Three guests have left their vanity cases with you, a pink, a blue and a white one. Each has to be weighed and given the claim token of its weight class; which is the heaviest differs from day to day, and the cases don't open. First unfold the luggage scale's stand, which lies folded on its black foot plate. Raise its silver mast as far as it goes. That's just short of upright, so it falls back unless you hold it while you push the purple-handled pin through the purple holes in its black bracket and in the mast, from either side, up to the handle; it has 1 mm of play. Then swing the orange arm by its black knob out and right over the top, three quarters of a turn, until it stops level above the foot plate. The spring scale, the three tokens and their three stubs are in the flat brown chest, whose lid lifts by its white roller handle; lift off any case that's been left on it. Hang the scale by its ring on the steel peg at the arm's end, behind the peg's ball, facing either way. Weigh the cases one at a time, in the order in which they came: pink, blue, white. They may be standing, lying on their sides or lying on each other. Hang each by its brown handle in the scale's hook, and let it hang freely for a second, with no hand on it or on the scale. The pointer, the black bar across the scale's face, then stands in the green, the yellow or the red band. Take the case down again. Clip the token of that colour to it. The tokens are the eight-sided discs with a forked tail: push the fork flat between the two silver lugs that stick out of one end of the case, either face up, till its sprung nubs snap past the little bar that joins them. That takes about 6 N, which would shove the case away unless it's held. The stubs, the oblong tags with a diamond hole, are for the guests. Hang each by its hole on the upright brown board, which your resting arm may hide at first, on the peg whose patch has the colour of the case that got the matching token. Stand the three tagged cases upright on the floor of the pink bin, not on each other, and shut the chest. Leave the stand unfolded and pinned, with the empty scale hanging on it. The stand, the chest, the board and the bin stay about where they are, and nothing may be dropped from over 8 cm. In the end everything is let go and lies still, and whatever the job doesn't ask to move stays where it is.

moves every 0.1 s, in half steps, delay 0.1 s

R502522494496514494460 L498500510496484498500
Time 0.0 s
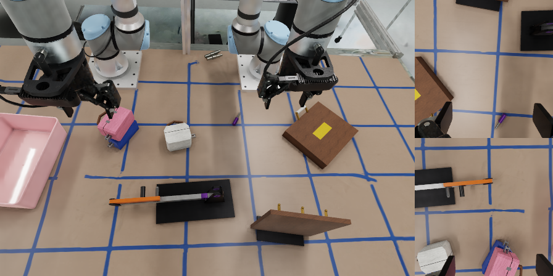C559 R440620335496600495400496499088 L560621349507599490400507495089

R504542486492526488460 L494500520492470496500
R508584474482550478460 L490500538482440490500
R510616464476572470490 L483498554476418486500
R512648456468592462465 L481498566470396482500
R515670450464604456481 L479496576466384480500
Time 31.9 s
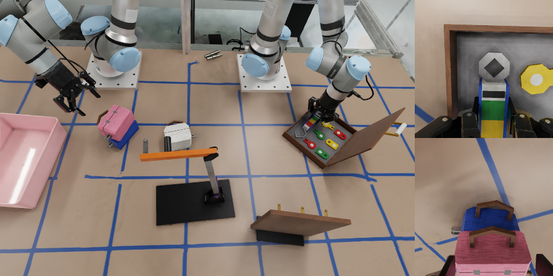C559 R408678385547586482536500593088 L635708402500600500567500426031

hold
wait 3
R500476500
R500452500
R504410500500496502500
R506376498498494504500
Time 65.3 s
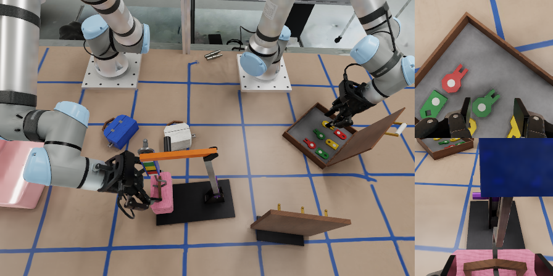C559 R479673311575565509511500401086 L634687387469595506520500598052

hold
hold
hold
hold
hold
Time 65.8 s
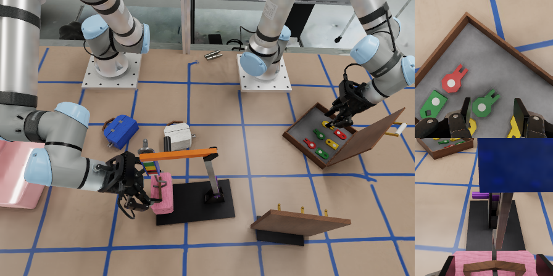C559 R479674311575565509512500401088 L634687387469595506520500598052

hold
hold
R490490500
R478480498
R464464496
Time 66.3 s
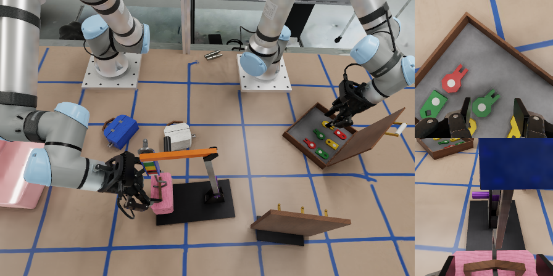C559 R479674311575565509511500401088 L634687387469595506520500598052

R452450493
R448444491500500498500
R446442493
R460456494
R474468496
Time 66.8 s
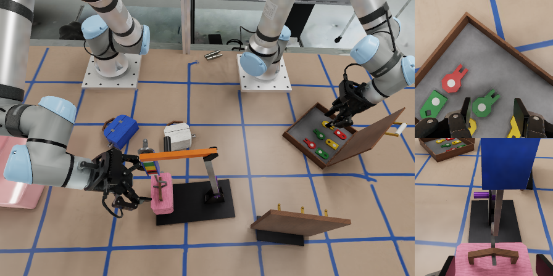C559 R472668310576565509511500401088 L634687387469595506520500598052

R486480498
R492488498
R496492498
R498494498
hold
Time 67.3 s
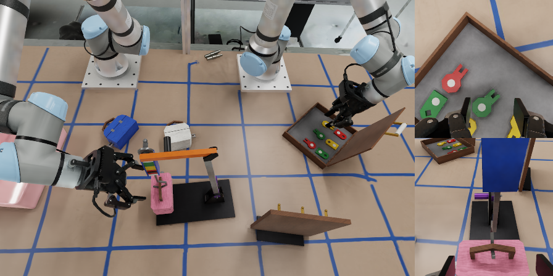C559 R469665310576564509511500401088 L634687387469595506520500598052

hold
hold
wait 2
R510518502 L492506488500514500500
R518534502 L486514478502526500500
R532558506 L474524456502550502500
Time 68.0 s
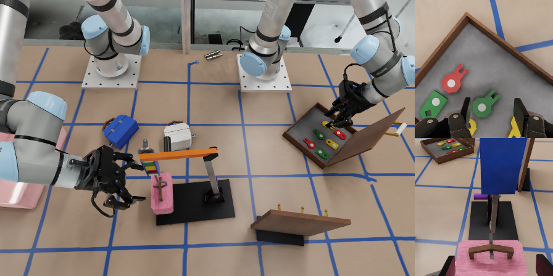C559 R469664309576564509511500401088 L634687386469595507521500598052

R542578508 L467534438502568502500
R546580508 L461540426502580504500
R546574508 L457544420502588504500
R544564508 L463540428502578504500
R542554508 L467536438502568504500
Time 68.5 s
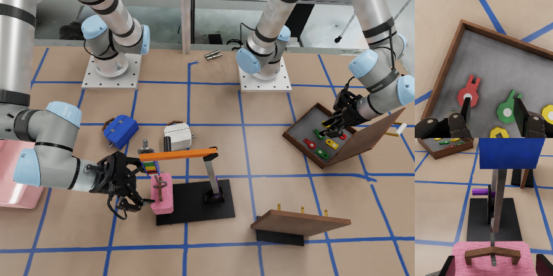C559 R475674310576565509511500401088 L629692378472595517553500585052

R532538506 L476526458502548502500
R522526504 L484516474502530502500
R514516504502500500460 L492510486502516502500
R506510504502500500460 L496504492500508500500
R504508504502500500460 L498502496
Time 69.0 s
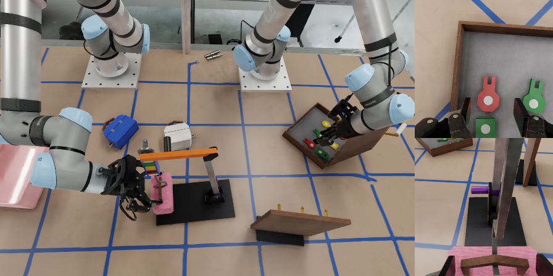C559 R479679311576565509511500401088 L626696371476594524571500570052

R502506502
R500504502500500500460
R500502500500500500460
R498500500500500500460
R498498500500500500460
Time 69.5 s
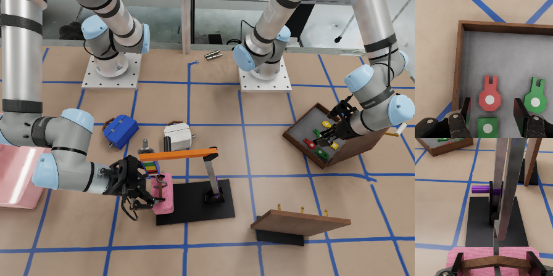C559 R480680311576565509511500401071 L625696371477594524572500569052

R498498500
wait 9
R502480498
R502460498
R502434498
R502416500
R502410500
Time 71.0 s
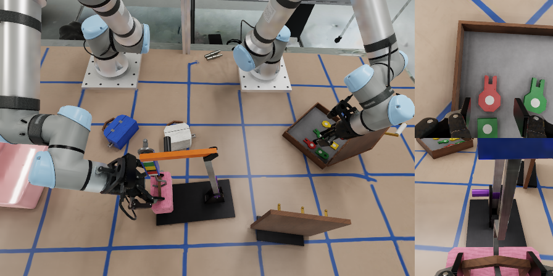C559 R480677311576565509511500401071 L625696371476594525572500569052

R502408500
R502414500
R502420500
R502442500
R502460500
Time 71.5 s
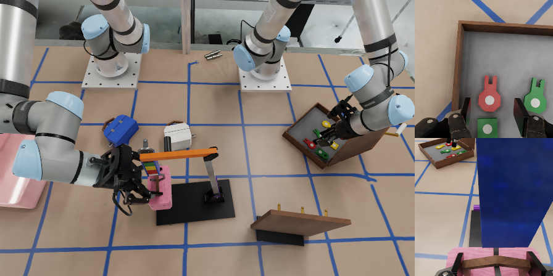C559 R480664311576565509511501401071 L625696371476594525572500569052

R488476498
R474488498
R458492494
R446496493
R430496491
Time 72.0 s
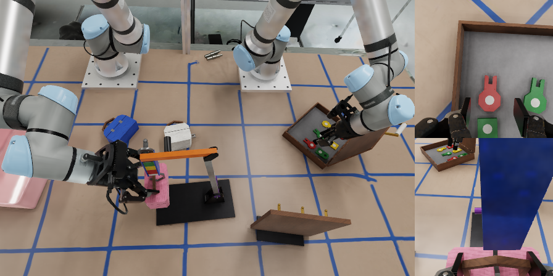C559 R478659311576565509511501401071 L625696371476594524572500569052

R416498489
R418498489
R424498489
R446496491
R466496496
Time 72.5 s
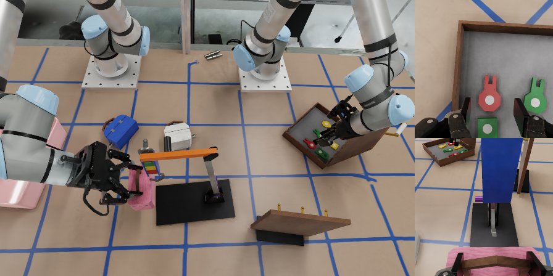C559 R466659309576565509511501401071 L625696371476594524572500569052

R482498498
R490498498
R496498498
hold
hold
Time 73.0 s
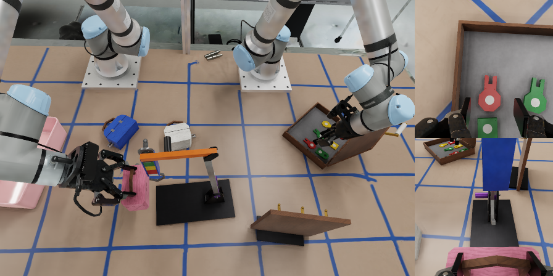C559 R463659309576565509511501401071 L625696371477594524572500569052

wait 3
R498498522 L498518502500502500500
R496496546 L494534506500506500500
R491494590 L494550508502506502500
R487492626 L492562508502506502500
R492484652500512498490 L492564508
R498478670500522500490 L494562506
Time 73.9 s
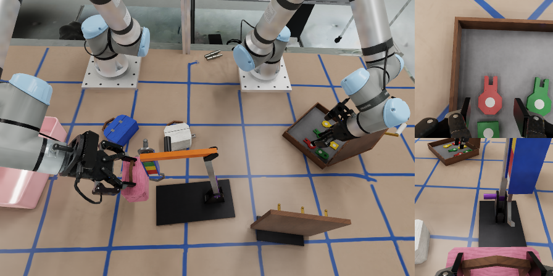C559 R462658317576564509511500401071 L625700371477594525574500568052

R516472654500544500490 L496554504
R535466634500562500490 L496546504
R549464607500576500490 L498532502
R557462583500584500490 L498522502
R563460569500588498490 L498514502
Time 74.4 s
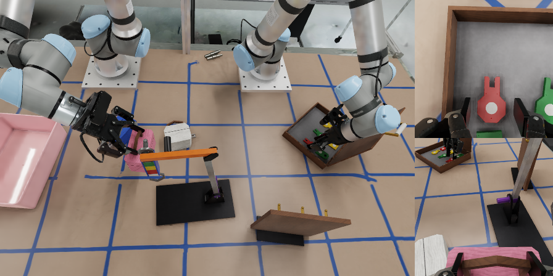C559 R464653338575565490487500401071 L625708372477594525574500567052

R565458561498590498490 L498508502
R567456557498592498490 L498506502500500500460
R567456555498594498490 L498504502500500500460
R563458551498584496490 L498504502500500500460
R561462549496574496490
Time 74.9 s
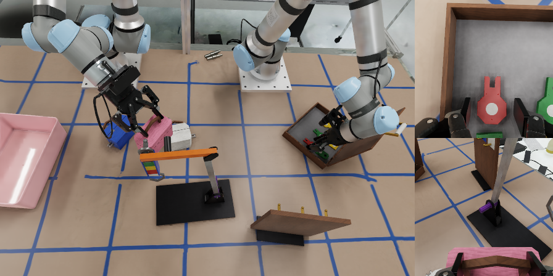C559 R473648346564566461448499414071 L625709372477594525574500567052

R559472549496554496490 L498502502500500500460
R557480549498534496490 L498500502500500500467
R544488538498520498490 L496478504500500500467
R530494526500510498490 L494456508500500500467
R516498516 L478416514502496500490
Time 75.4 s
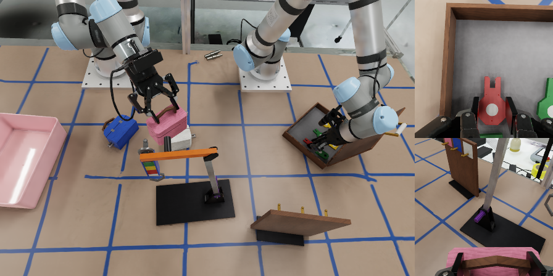C559 R482643354550565442425499434071 L625709372477594525574500567033

R508502510 L468382518500492500490
R504502506 L430370521500478498490
R502502504 L396368523498464498490
L364376527498450498490
L342384528498442498490
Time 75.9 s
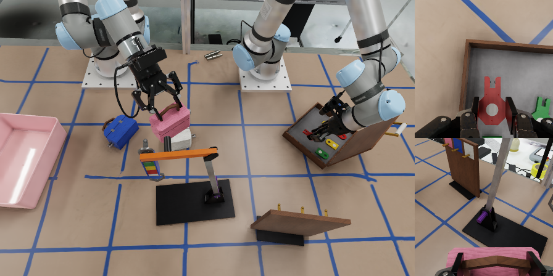C559 R484643356549565441424500436071 L617693375475594524569500573033

L330390530498436498490
L324392530498434498490
L320394530498432498490
L318398530498430498490
L314404528498428498490
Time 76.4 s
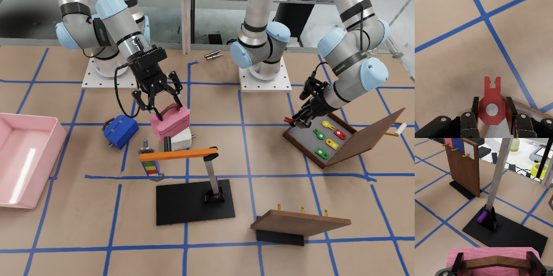C559 R484643356549565441423500436071 L592677379471595514542500591033

L310410526498426498490
L306420524500422500490
L302428522500420502490
L300440518498418502490
L296450514498416504490
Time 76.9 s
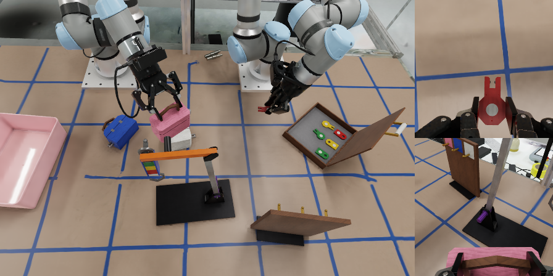C559 R484643356549565441423500436071 L566665382469595503508500600033

L296460512498414504490
L294466510498414504490
L296472508498414506490
L298476508498414506490
L316482492498428506490
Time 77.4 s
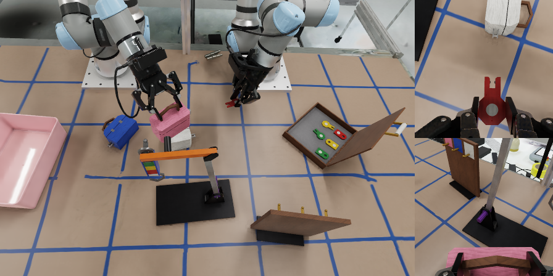C559 R484643356549565442424500436071 L533659384471595487461500592033

L332484478498442504490
L364486463498462504490
L390490455498476502490
L426494463498488502490
L454496474498494500490
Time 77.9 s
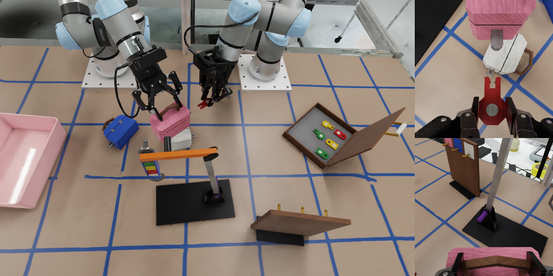C559 R484643356549565442424500436071 L511657381473594479438500578033

L474496484
L488496492
L494496496
L498496496
L498496498
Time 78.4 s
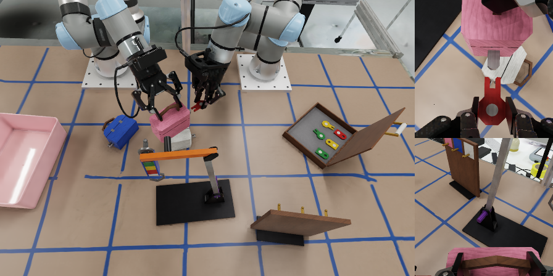C559 R484643356549565441423500436071 L505657378474594478436500577033

L500496498
hold
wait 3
L502498502502500502490
L502498502502502504490
L496498498
